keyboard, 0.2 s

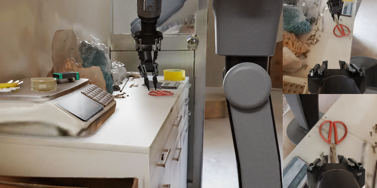R 48 264 1531, 17 88 -44, -93 0 -36, 30. L 22 119 1202, -1 86 50, 100 0 2, 36. Camera 276, 0 19 98, 100 0 0

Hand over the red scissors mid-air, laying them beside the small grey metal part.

-
